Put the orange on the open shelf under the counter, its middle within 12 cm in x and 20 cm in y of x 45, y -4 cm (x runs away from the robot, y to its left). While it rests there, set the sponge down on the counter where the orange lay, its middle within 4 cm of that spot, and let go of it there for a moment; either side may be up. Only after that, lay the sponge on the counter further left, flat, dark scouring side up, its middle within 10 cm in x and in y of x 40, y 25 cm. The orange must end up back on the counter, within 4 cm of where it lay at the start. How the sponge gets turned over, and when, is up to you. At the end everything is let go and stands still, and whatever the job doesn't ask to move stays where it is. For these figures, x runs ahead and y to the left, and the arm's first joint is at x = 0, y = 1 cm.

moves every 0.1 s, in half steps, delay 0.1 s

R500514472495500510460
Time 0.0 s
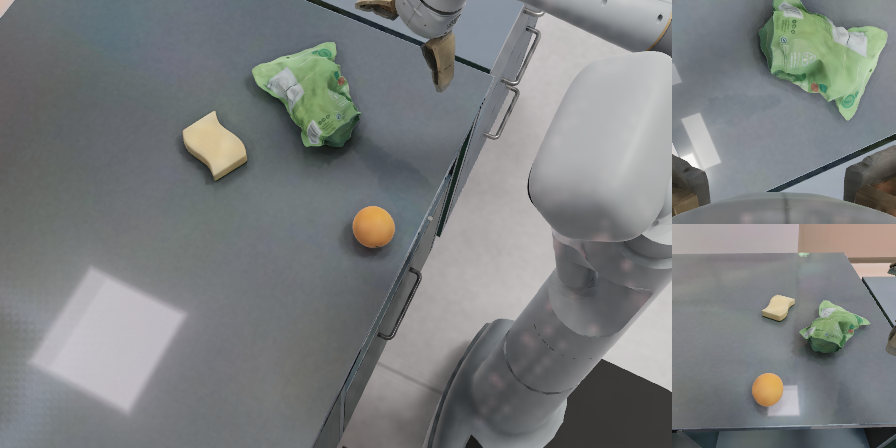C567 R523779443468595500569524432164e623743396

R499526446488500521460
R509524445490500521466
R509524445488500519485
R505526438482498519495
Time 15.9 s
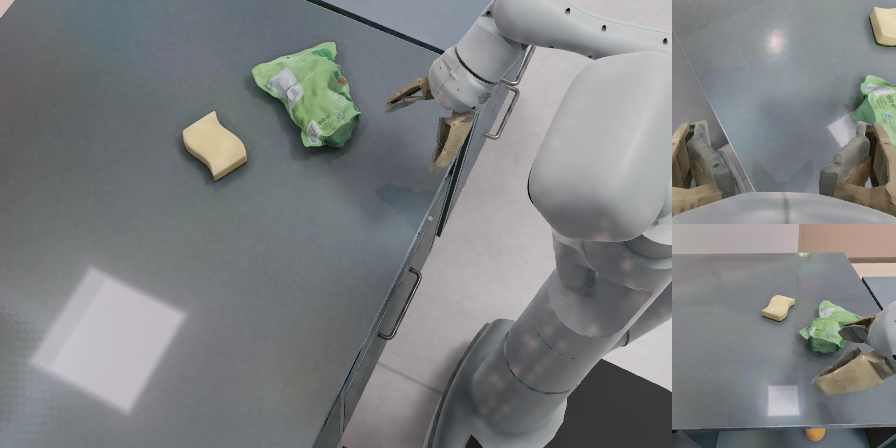C567 R526786408446576465554500416105e639741376

R431496512503496494539
R429496514505494494539
R431496514505494494524
R431496514503496494505
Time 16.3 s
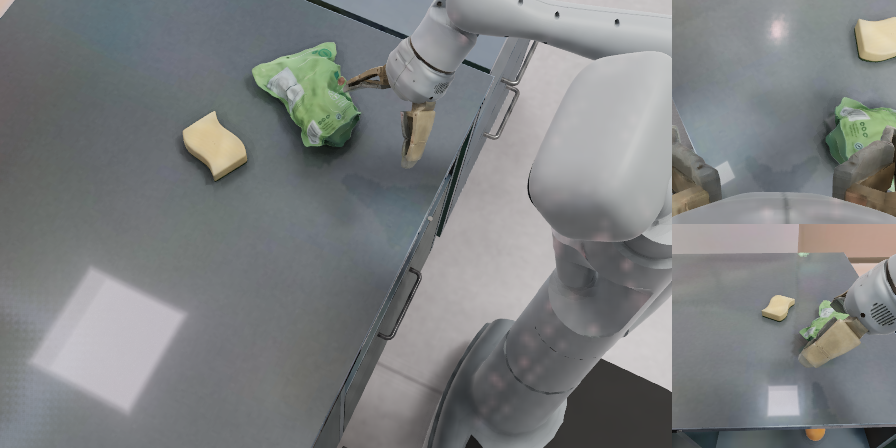C567 R512785411450580466557500418141e629743390

R429496514503496492500
R429498514503496492500
R429498514505496494500
R430500516505496494500
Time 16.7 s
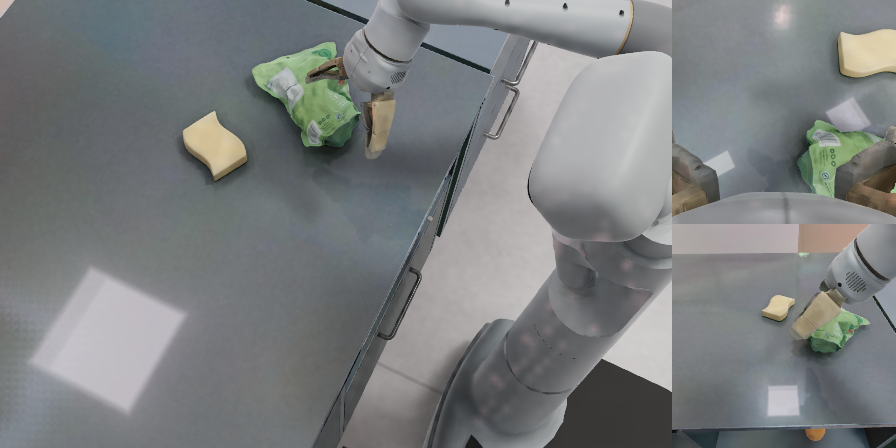C567 R498784415455583467558500419143e615745402

R431500514503496494500
R429506514503498494500
R427510514505498494500
R431510514505496494500
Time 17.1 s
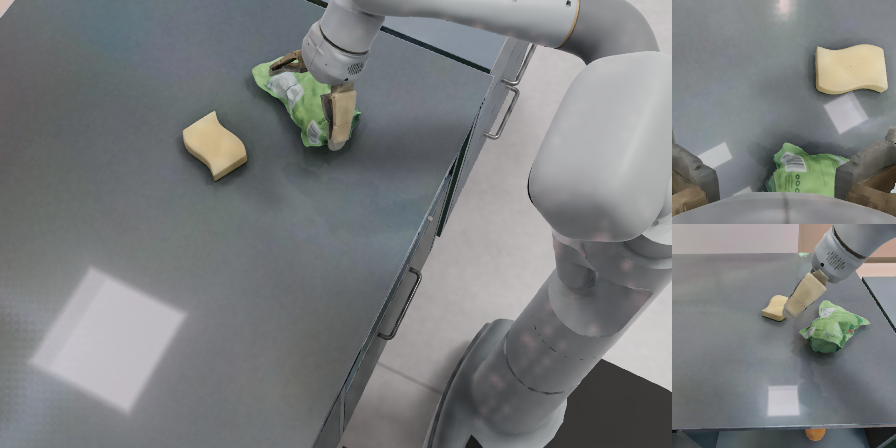C567 R484785418459586469560500420143e599748410

R433518514503496494500
R433526514503498494500
R435528512505498494500
R439534513502498496500
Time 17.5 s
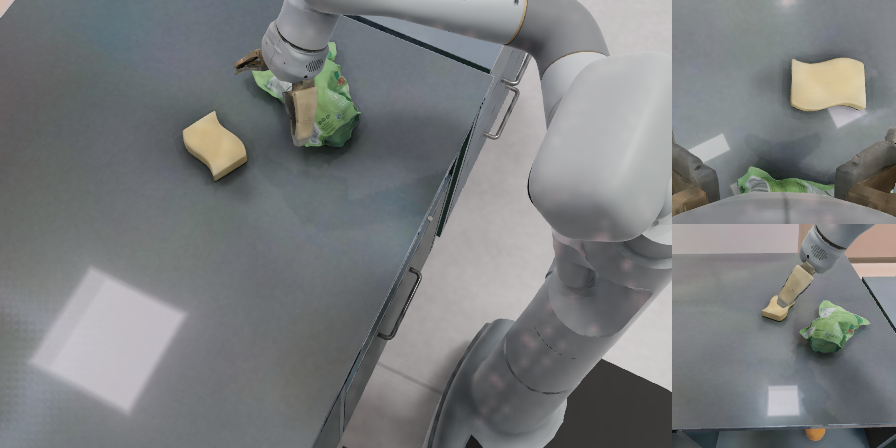C567 R470789422463588471562500421143e584752415

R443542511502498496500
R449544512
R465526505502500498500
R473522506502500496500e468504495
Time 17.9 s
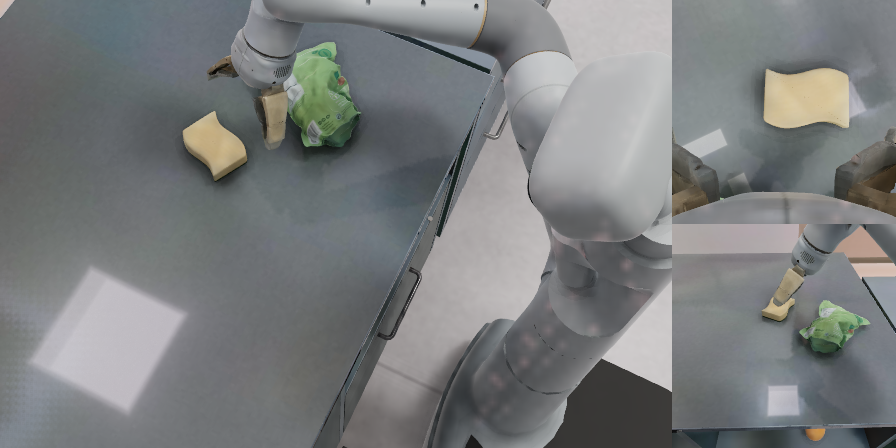C567 R460796424465590472562500422143e572755417

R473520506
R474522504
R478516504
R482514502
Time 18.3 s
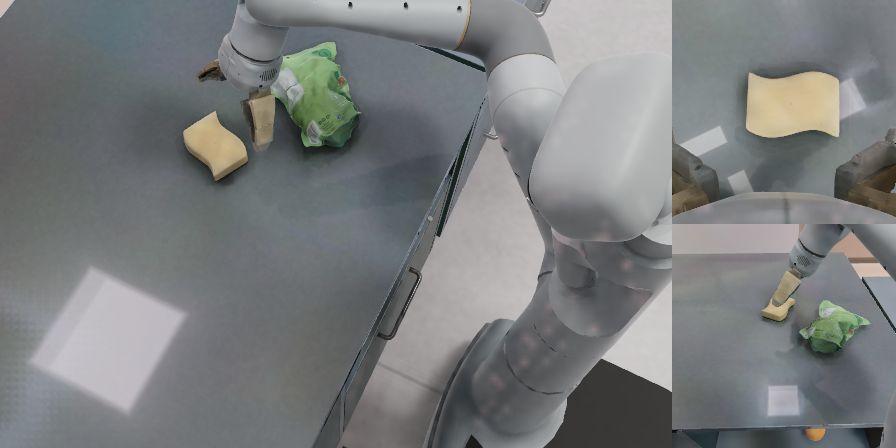C567 R455800425467590473562499422143e567757417

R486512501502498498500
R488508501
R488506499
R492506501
